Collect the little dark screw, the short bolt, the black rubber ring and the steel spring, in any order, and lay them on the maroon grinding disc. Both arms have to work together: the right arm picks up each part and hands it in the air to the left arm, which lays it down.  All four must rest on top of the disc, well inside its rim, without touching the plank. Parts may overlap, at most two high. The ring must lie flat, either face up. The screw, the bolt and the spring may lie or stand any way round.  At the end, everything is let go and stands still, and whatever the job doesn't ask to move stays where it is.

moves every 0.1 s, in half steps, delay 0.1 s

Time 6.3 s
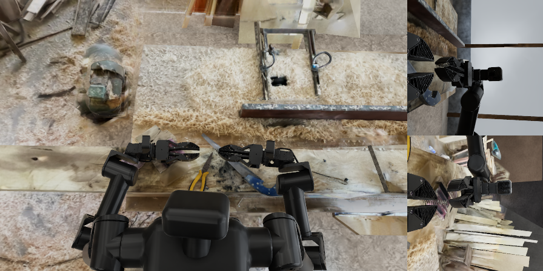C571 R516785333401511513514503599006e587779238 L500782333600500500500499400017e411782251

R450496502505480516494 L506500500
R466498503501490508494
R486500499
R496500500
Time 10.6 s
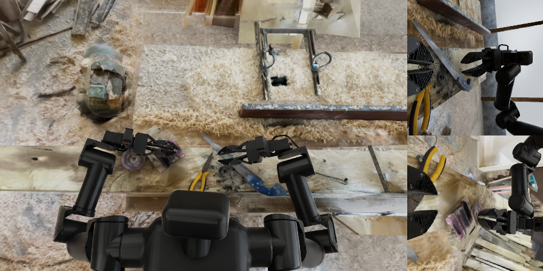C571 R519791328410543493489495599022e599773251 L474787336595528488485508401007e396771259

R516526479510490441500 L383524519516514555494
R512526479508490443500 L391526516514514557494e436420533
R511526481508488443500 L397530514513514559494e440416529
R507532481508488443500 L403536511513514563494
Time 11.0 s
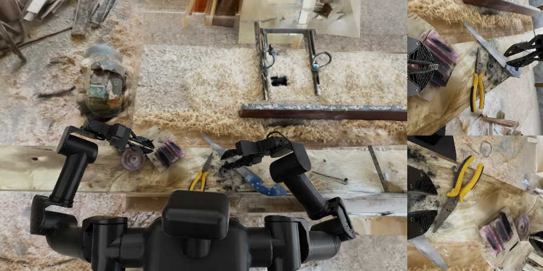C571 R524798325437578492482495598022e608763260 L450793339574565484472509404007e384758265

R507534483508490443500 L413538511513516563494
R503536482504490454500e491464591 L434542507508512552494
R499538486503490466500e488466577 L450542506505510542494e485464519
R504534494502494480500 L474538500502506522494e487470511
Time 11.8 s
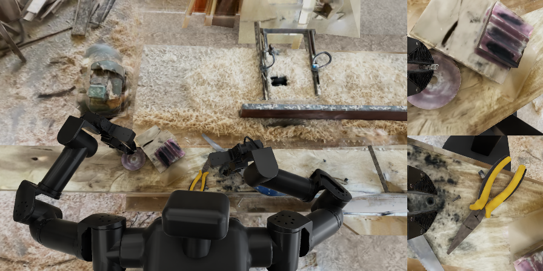C571 R525810321475596493474500597022e607756279 L431807341534593485459500409007e377746271

R504500502
hold
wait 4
R500506500 L500504500
R500512500 L500510502
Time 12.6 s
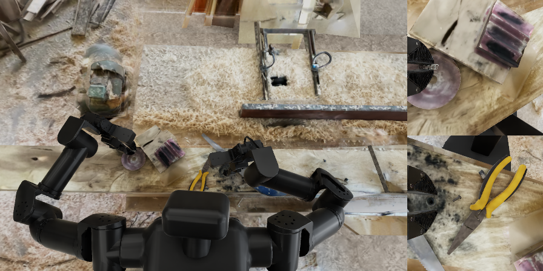C571 R526810321475597494474500597022e607755280 L431807341534593485459500409007e378746271

R500516498 L500514502
R502518496 L500514502e496490504
R502518498e504494504 L500512502e494486504
R500516498e502492504 L496508502
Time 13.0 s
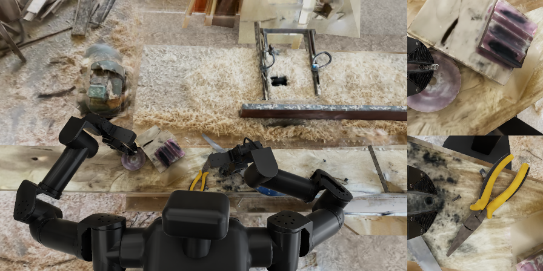C571 R525813321475596493474500597022e607755279 L431810341535592484459500409007e378746271

R504510504 L500504502
R502506502 L500502502
R502504500500500500478 L500500502502500500517
R502504500500500500478 L500498502502500500517
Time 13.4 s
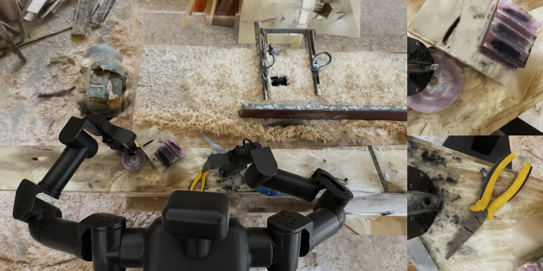C571 R525815321475597494474500597018e608755280 L431812342534593484459500409008e377745271

R502502500498500498486 L500498500500500500514
R502500502498502500487 L500498500500500500506
R500502502500502500487
hold
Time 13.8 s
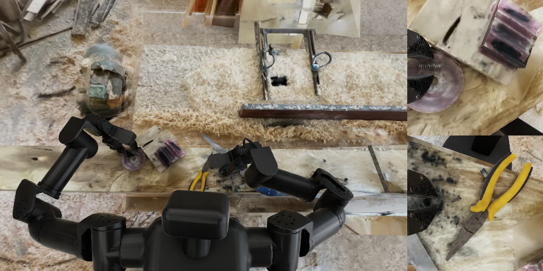C571 R526815321475597493474500597014e608755280 L430812342534593485459500409022e377745271

hold
hold
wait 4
R500490500 L504486500
R500478502 L506474500
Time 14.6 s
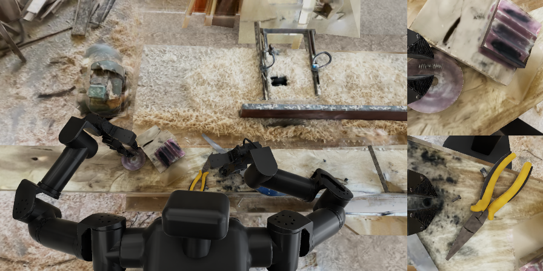C571 R526815321475597493475500597014e608755280 L431811342534593485459500409023e377745271

R496454504501504508490 L526450500498496498500
R493436509499510514490 L548434496496492496500
R493432517500526530490 L586428491495488484500
R487436519502536546490 L611432487494482474500e505498516
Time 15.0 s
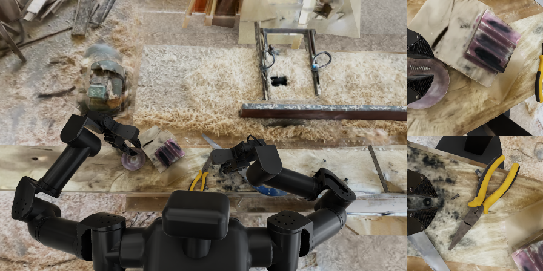C571 R525806322467594494481500598014e609754277 L438801340538591483464498407023e377744273

R492444521502536552490 L619446487493480464500e504506506
R492450521502532556490e503542377 L615456485493482456500
R490456521505528560490 L613468483492482448500
R490462525507524562490 L609474484494482444500
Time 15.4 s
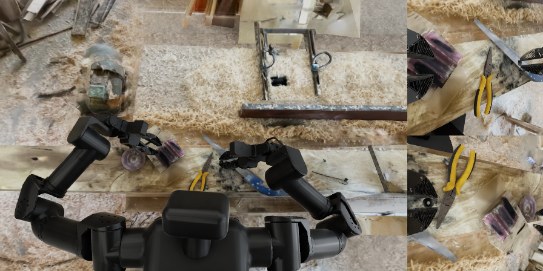C571 R521795326433574506504496600014e610762258 L463789338565575487478501402023e379747272

R486468521505514564490 L603480484491482440500
R482472521505506564490 L599482484491484436500
R475478520501494564490 L593490487491484434500
R467480519499486562490 L591492489489486435500
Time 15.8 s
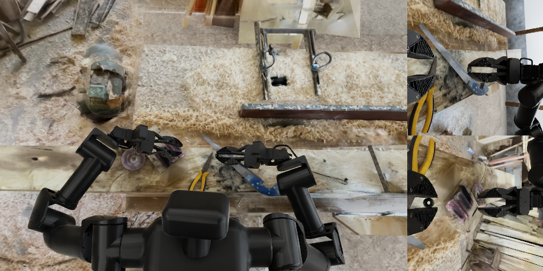C571 R516787330408536513512496599014e598773241 L485783336592538494491504400023e386760264

R463484519500484550490 L580498492490488445500
R459486513499482540490 L570500495492490452500
R465490509498488524490 L552504494494496474500
R473494508499496512490 L538508495495498492500
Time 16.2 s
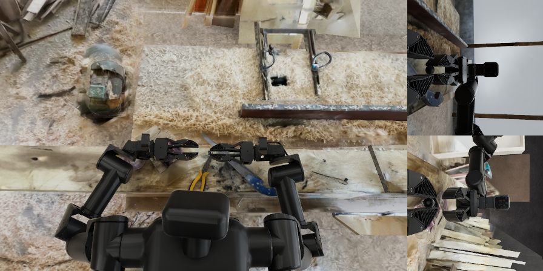C571 R508785333400504501501500600014e586780246 L500781334600502500500501400023e399774257

R488492503 L516502501
R496492500 L508500499
R500492500
R500494500
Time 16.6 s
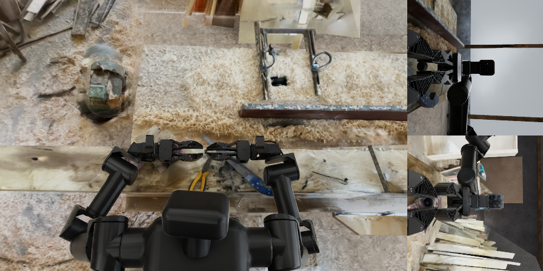C571 R506785333400500500500501600014e584781248 L504782334600500500500500400023e402776257

R500494500
R500494500
R500494500
R500496500
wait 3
L504502500
L508502499
L508502499
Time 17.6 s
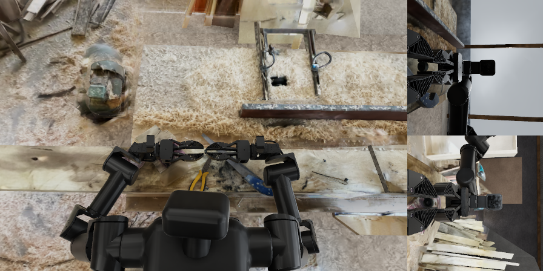C571 R506784333400500500500500600014e584781248 L504782334600500500500500400023e402776257

L508502501
L508502501
L506502500
hold
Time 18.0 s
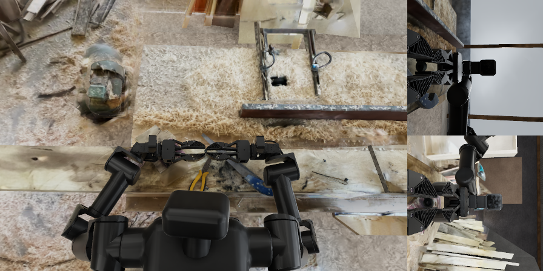C571 R506784333400500500500500600014e584781248 L506782334600500500500500400023e403777257

hold
L500500500500500500477
L500500500500500500477
L500500500500500500486
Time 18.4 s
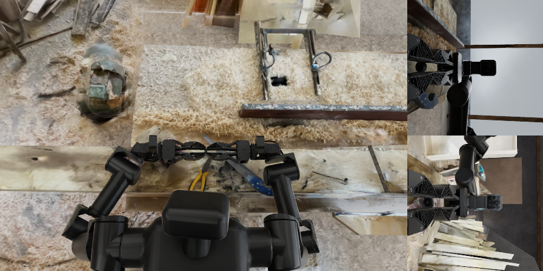C571 R506784333400500500500500600014e584781248 L506782334600500501501500400015e403777257

L500500500500502500487
L500500500500502500487
hold
hold
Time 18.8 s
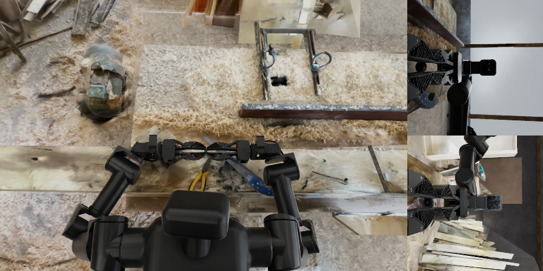C571 R506784333400500500500500600014e584781248 L506782334600500500500500400014e403777258

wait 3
R500500500500500500514
R500500500500500500512
R500500500500500500510
hold
hold
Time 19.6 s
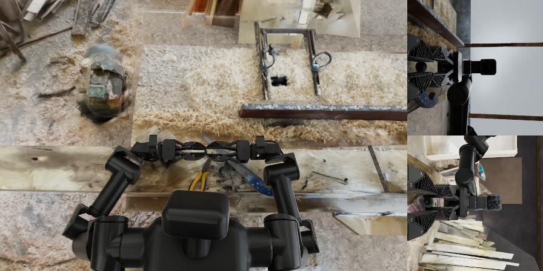C571 R506784333400500500500500600024e584781248 L506782334600500500500500400014e403777258

hold
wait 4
R508500497 L486500501
R514500497 L474500500
R521506488508506493500 L448506500514512501490
